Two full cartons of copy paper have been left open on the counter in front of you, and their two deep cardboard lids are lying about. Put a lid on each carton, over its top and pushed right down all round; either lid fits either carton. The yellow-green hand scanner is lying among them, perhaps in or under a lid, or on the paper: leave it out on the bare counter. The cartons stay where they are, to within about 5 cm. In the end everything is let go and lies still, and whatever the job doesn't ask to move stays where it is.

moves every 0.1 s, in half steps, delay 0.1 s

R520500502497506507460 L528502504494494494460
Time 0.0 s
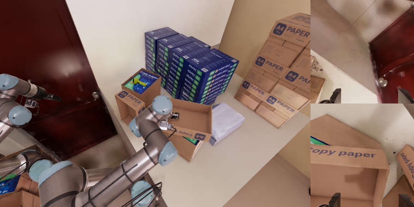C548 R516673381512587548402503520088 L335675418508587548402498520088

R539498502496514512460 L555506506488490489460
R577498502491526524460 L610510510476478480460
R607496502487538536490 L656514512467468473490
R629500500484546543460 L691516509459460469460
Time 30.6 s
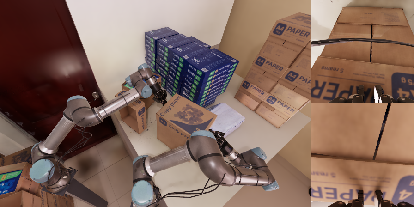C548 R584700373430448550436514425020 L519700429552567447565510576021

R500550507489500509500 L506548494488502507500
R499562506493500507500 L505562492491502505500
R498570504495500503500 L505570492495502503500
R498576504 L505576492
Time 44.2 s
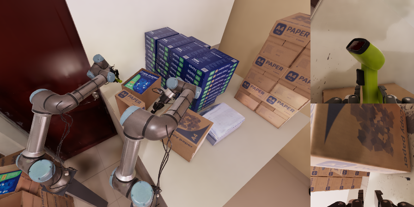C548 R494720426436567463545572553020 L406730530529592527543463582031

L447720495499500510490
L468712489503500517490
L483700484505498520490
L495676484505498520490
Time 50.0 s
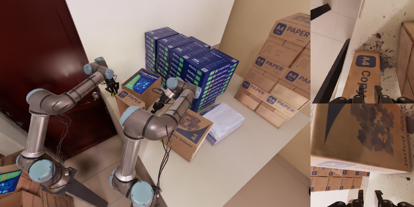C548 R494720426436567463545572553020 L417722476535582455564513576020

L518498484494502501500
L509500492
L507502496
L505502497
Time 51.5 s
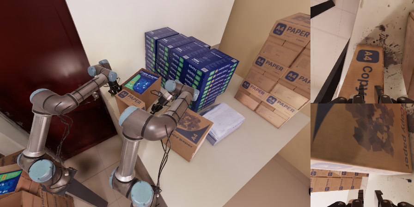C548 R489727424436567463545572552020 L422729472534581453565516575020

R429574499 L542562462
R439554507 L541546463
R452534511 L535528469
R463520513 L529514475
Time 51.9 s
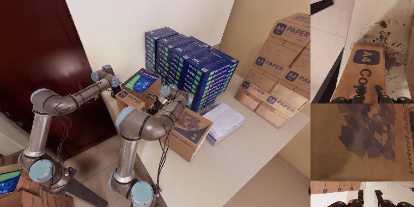C548 R481735425436567464545572553020 L427736468534581453565516575020

R476514510 L520504483
R485508507 L513500490
R493506504 L506498494
R495504503 L506496494
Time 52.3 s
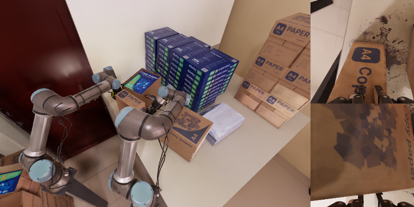C548 R478736425436567463546572552020 L429738467535581453564516575020

R495504503 L506496494
R495504503 L506496494
R495504503 L506496494
R495504503 L506496494
R495504503 L506496494
R495504503 L506496494
R495504503 L506496494
R495504503 L506496494
R495504503 L506496494
R493488504 L505482492
R493472504 L505466492501502497500
R488442503504502500500 L498436489502500496500
R485412502509502499500 L493406488506500494500
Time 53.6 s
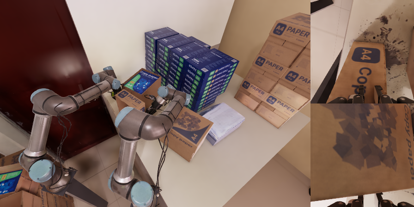C548 R478735425436567463545572552020 L429736466534581453564516575020

R475374501517502497500 L481370484513496490500
R466346502525502494500 L467342478518494487500
R457326503531502493500 L456322475523490481500
R452314502537502491500 L448312473527488479500
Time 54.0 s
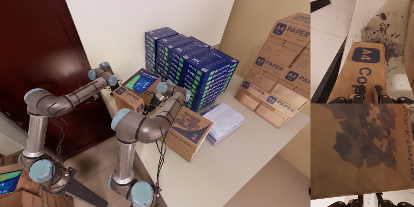C548 R476720425437571468547567557020 L426721465538583459564509577020

R449308506543502490500 L445306475532488476500
R449306508549500488500 L444302478537488472500
R452304518554498485500 L450300488542488469500
R457302526557498481500 L456296497547488469500
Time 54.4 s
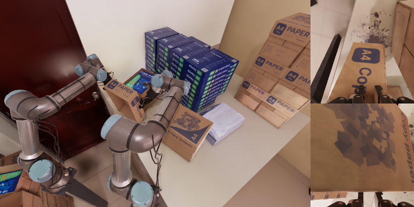C548 R471697425441578482550554567020 L419698463548583472559492580020

R472304546561496477500 L469298519552492463500
R481308561564496470500 L484302538556494461500
R501326589565496464500 L506320571561498458500
R516344613567498461500 L525338597565500457500
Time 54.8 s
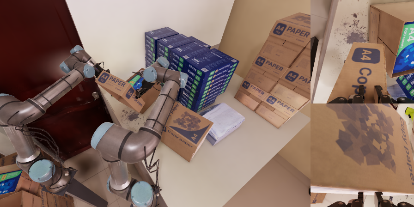C548 R468675431450587501554530579020 L415675467561579493553466578020

R534386639566500459500 L546380627565500457500
R547420659565500460500 L559416649564502458500
R555462673560500463500 L571464663560500463500
R560496681554500466500 L576500672554500466500
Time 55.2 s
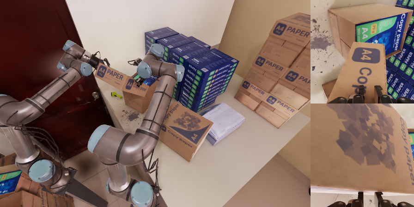C548 R473662447465590525556499583020 L420662483573567513545438565020

R563526682551500468500 L577530674551498468500
R563546682548500471500 L579550672548498471500
R562564680544500473500 L576566669546496472500
R563574678543498471500 L575576667543496471500
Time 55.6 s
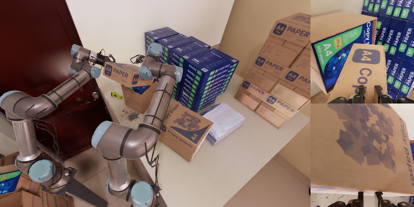C548 R482665469478587544555474580020 L429666505581553527535421550020

R561584674543498471500 L574586661543496471500
R560592672543496471500 L573594660543496471500
R551592654540496473500 L564594641540496473500
R543592638536496475500 L555592623537496477500
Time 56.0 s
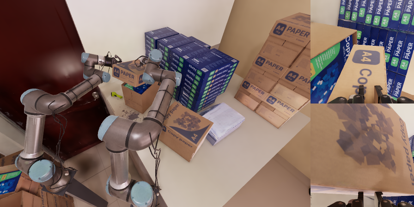C548 R491675490488580559550454573020 L437676525585537537524410536020

R529580607528498480500 L543580593529498482500
R519570580524498485500 L532568567524498485500
R507548552515498491500 L523548540515500491500
R498532532509498495500 L515530521510500494500
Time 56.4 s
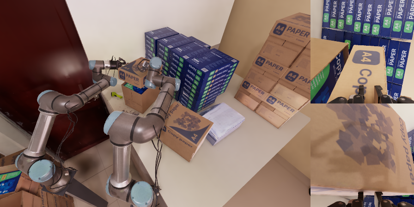C548 R496685502494574567545442567020 L441685537587526543517405525020

R494518518505498497500 L511516510505502497500
R491510508 L508508502
R489506505 L508504497
R489504505 L507502496
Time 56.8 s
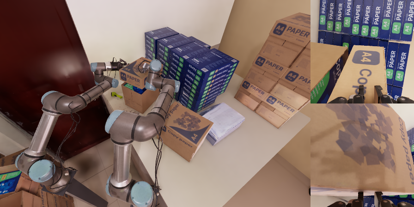C548 R496687504495572569544440566020 L442688539587524543515404523020

R489502502 L507500496
R489502502 L507500496
R489502502 L509500495
R489502502 L509500495
R489502502 L506500494
R489502502 L506500494
R489502502 L506500494
R489500502 L506500494
R489500502 L506500494
R484498505499498498500 L503506498498502497500
R480496505497498495500 L500514500496502493500
R476496508495500491500 L497520502494504490500
R475494509493500488500 L493524504492504486500
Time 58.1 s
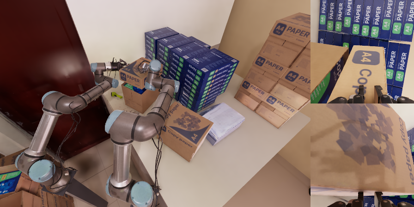C548 R495687504496573568544440567020 L441689539587523543514404524020

R478510506494500490500 L494534501494504490500
R480526503496500493500 L496544498495504491500
R487528498 L500538493497502495500
R491526494 L506530487
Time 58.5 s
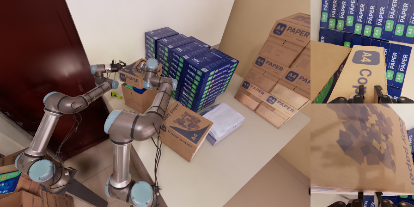C548 R494687504500575566542440568020 L440693540589520542510404526020

R495528491501498502500 L508522486501502502500
R496528490503498505500 L510514486503502505500
R497530488507500507500 L512508485507502507500
R499536487509500511500 L511502484511504510500
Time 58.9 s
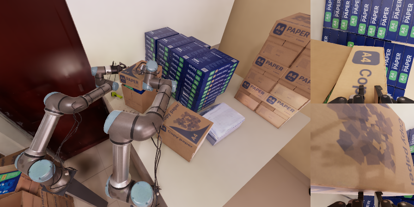C548 R494691503499575567542440568020 L440696539588521542511404526020

R493536485510500508500 L507506481510504505500
R489536483512500504500 L502512477511502503500
R486532485512500500500 L499516479511502498500
R487530487512500497500 L500518481511502495500
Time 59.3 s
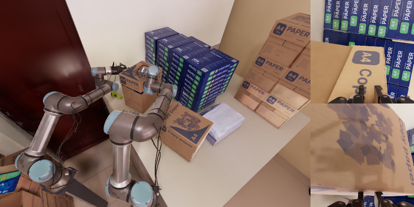C548 R494696501498572570544438565020 L440698537588522542513403522020

R486528490513498494500 L499520484513502494500
R488526491512498493500 L500522486512502493500
R490538495510498494500 L502540492510502494500
R492548498510498494500 L503552493510502494500
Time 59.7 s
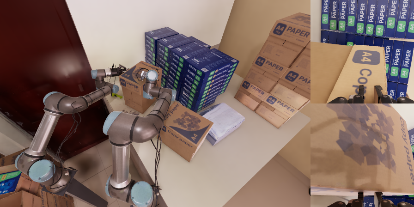C548 R493699500499568573542434562020 L440700536589517543511402517020

R491558501507498496500 L502562496507502496500
R491570501 L502570496
R491574501 L503574498
R493578500 L503576498
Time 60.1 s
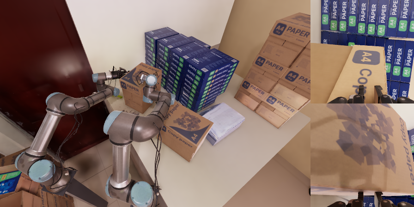C548 R493706500500566575541432560020 L440707536589514543509401514020

R493574500 L503574498
R493572500 L502572496
R494564501 L502562496
R494556501 L502554496
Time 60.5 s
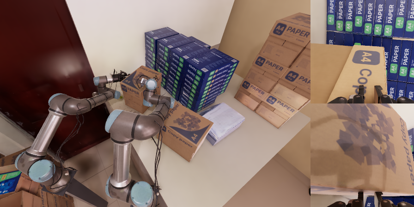C548 R493715500500566575541431560020 L440716536589514543509401514020

R494540501 L502540496
R494526501 L502526496
R493516500 L502516496
R493508500 L502512496
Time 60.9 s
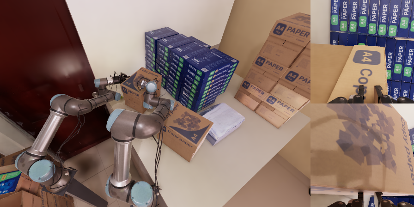C548 R493719500500566575541431560020 L440720536589514543509401513020

R493506500 L503508498
R494504501 L503506498
R494504501 L503506498
R494504501 L503506498
R494504501 L503504498
R494504501 L503504498
R494504501 L503504498
R494504501 L503504498
R494504501 L503504498
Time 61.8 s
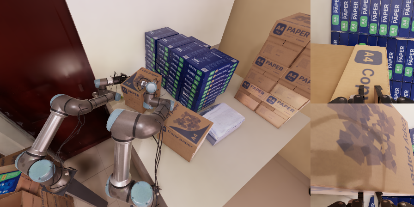C548 R493719500500566575541431560020 L440720536589514543509401514020

R494504501 L503502498
R494504501 L503502498
R494504501 L503502498
R494504501 L503502498
R494504501 L503502498
R506502494 L491502505
R517500489 L481500512
R526490484 L473498517
R534478479 L466496521
R546458472500500500540 L454490528500500500540
R552444466500500500540 L446486534500500500540
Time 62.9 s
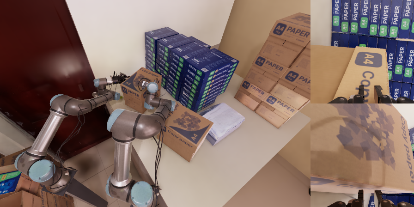C548 R496718498500566575540431561020 L437720538589514542509401514020

R552442466500500500540 L447486535500500500540
R548444468500500500540 L450486533500498500540
R535460476500500500540 L464490525500498500540
R524474485500500500536 L474494516500498500540
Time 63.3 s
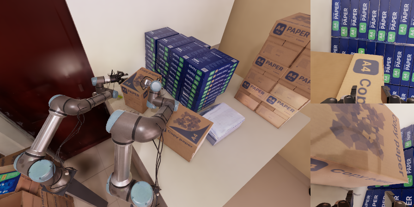C548 R502711494500566575540431560060 L431718541589514543509401514056

R514486492500502500527 L485496509500500500532
R507494496500502500527 L491498505500500500528
R503498498500500500513 L495500503500500500525
L495500503500500500515
